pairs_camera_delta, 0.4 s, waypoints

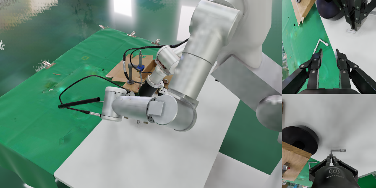R -54 102 1331, -49 68 55, 14 68 -72, 6. L -134 63 1278, -9 7 99, 42 91 -2, 30. Camera 1033, 0 -73 -68

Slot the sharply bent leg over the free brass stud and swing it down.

R: position x=-3 y=-5 z=-8 rotation rx=-0.3 ry=-0.7 rz=+0.4 grip=-6 | L: position x=+0 y=+0 z=+0 rotation rx=+0.1 ry=+0.0 rz=+0.1 grip=-1
